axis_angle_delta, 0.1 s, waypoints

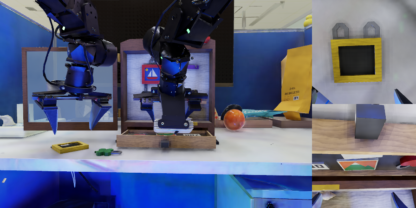R 470 -49 70, 66 3 -75, -4 100 1, 70. L 421 172 56, 21 19 -96, 67 -74 0, 78. Camera -39 -17 124, 100 0 -3, 0 -100 0

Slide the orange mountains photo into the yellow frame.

right position: 0.0 0.0 -0.1; rotation: -0.74 0.23 0.63 0.6; gripper: 6.9
left position: 0.1 0.0 0.0; rotation: 0.47 0.86 0.18 0.4; gripper: 7.8
